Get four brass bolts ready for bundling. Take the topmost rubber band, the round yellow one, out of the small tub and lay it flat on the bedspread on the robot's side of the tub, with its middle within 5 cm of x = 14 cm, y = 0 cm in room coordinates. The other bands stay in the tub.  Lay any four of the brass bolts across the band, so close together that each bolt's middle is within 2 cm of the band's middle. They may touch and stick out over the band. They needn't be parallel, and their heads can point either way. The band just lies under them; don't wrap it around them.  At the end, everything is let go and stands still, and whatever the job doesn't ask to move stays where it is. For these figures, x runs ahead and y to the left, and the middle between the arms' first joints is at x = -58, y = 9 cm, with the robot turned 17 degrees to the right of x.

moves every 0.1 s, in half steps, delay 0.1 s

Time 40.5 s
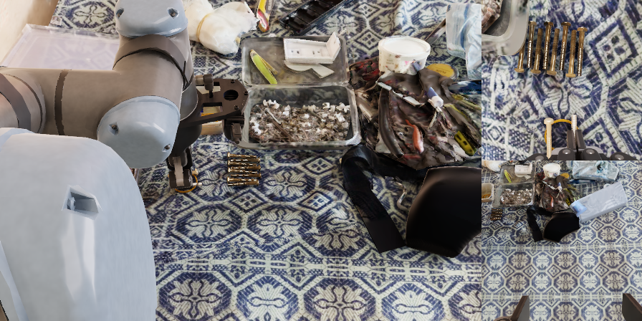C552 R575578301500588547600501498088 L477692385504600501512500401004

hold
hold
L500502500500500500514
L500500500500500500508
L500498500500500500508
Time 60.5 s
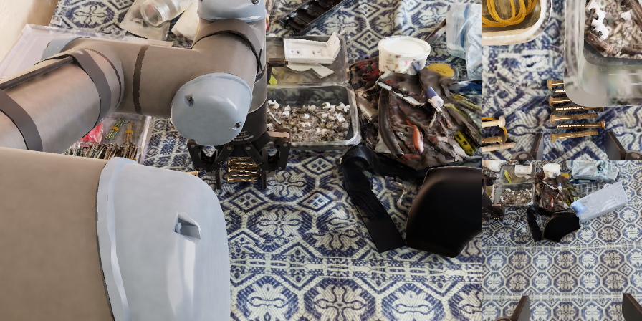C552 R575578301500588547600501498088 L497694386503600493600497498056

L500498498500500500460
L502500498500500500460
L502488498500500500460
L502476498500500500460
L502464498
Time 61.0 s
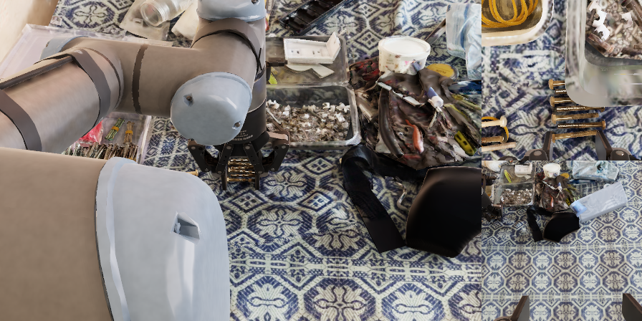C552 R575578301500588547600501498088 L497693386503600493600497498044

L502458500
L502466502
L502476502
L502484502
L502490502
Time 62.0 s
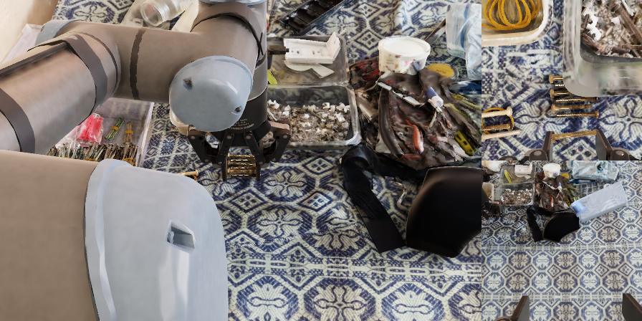C552 R575578301500588547600501498088 L497688386503600493600497498044

hold
L456504505504498498490
L372510512512492497490
L330512510516488497490
L350510507514490497490
L392506503510492499490
L438504500506496500490
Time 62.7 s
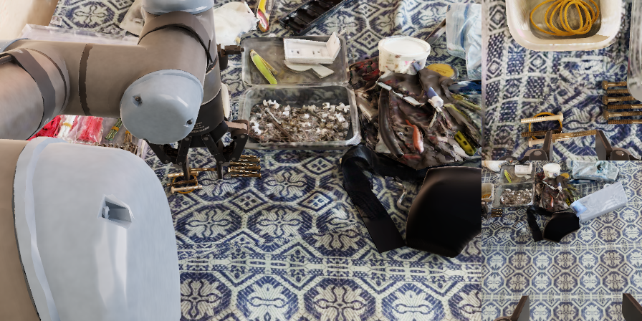C552 R575578301500588547600501498088 L482689388504600498600496502044

L470502498
L486502499
L494502498
hold
hold
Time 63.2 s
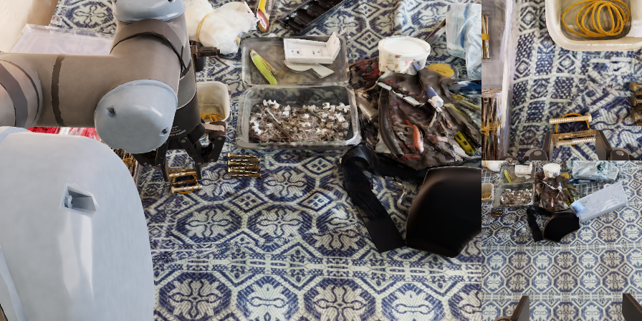C552 R575578301500588547600501498088 L476689388504600500600496503044

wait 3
L502502500
L502504500
L502506500
L500508500
L500510500
L500512500
L500512500
L500512500
L500512500
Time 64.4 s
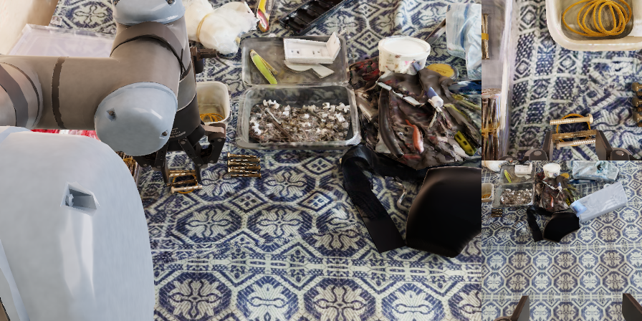C552 R575578301500588547600501498088 L476690388504600501600496503044

L500512498
L500512498
L500512498
L500512498
L500510498
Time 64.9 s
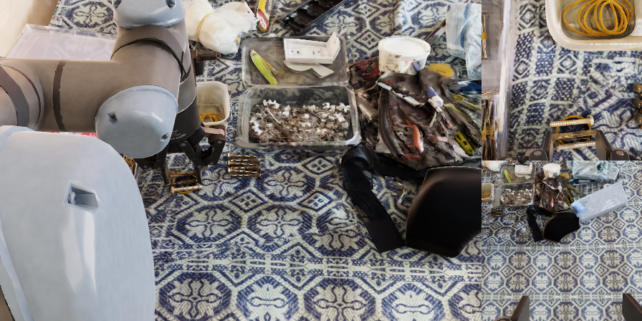C552 R575578301500588547600501498088 L476691388504600501600496503044

L500508498
L500506498
L500506498
L500504498
hold
hold
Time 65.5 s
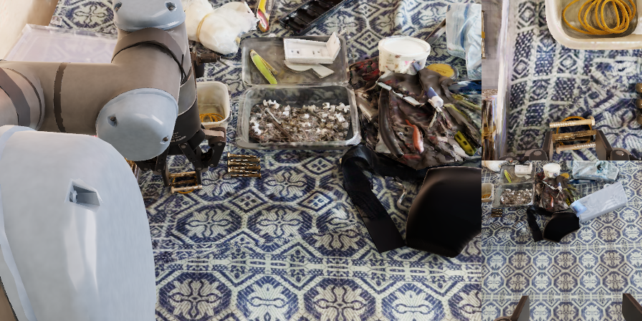C552 R575578301500588547600501498088 L476692388504600501600496503044

hold
L500500500500502500514
L500500502500502500510
L500500502500502500510
L500500502500500500510
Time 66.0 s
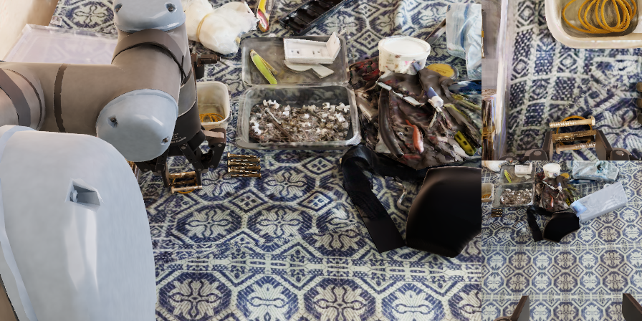C552 R575578301500588547600501498088 L476692387504600500600496503044

L500486502500500500509
L500474502
L500462500
L500452502
L500448502
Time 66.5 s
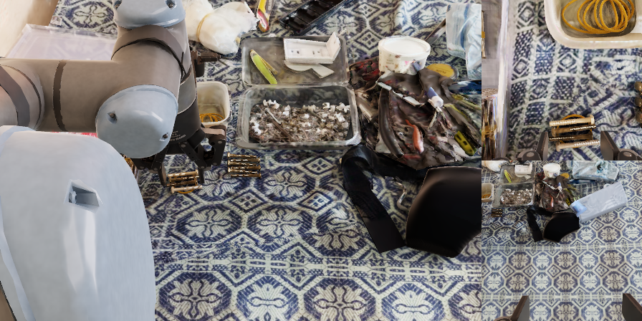C552 R575578301500588547600501498088 L476691387504600500600496502053

L500446502
L500446500
L500450500
L500450500
L500450500
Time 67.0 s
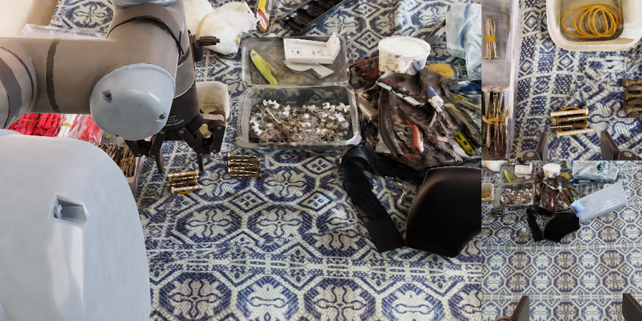C552 R575578301500588547600501498088 L476684387504600500600496502054

L500448502
L500446502
L500446502
L500446502
L500446500
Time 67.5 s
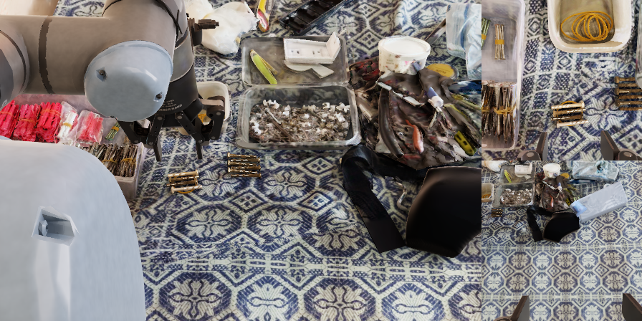C552 R575578301500588547600501498088 L476677388504600500600496502054

L500450500
L500462500
L500474500
L500484502
L500490502
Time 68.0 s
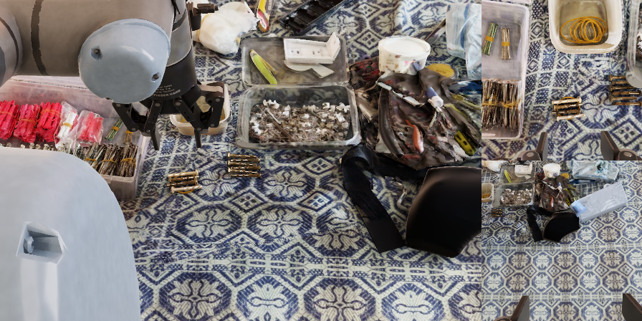C552 R575578301500588547600501498088 L476671387504600500600496502054

L500492502
L500496500
hold
hold
hold
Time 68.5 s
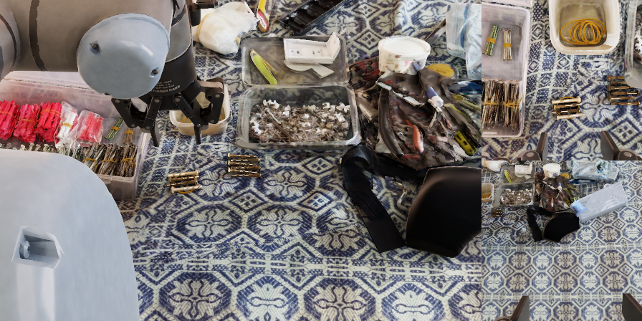C552 R575578301500588547600501498088 L476669388504600500600496502054

hold
hold
hold
hold
hold
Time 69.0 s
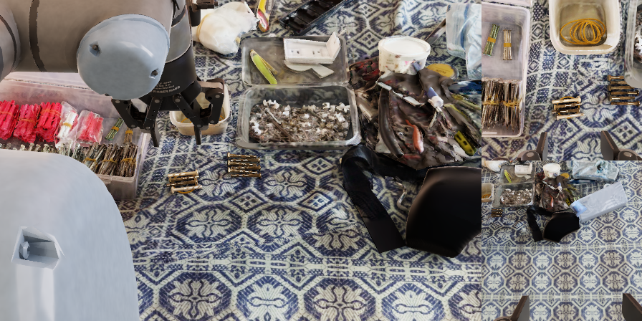C552 R575578301500588547600501498088 L476670388504600500600496502054

hold
hold
hold
hold
hold
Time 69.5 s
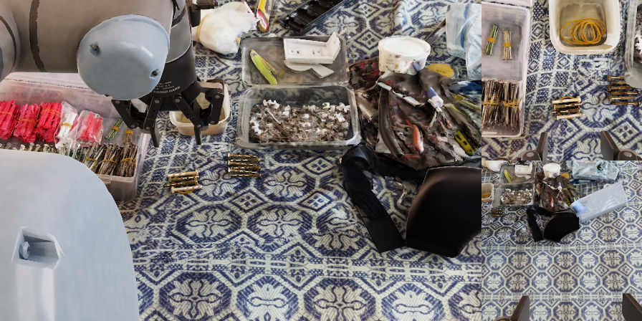C552 R575578301500588547600501498088 L476670388504600500600496502054

hold
hold
hold
hold
hold
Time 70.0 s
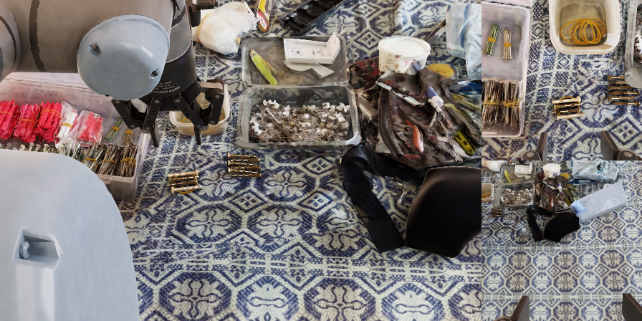C552 R575578301500588547600501498088 L476670388504600500600496502054

done
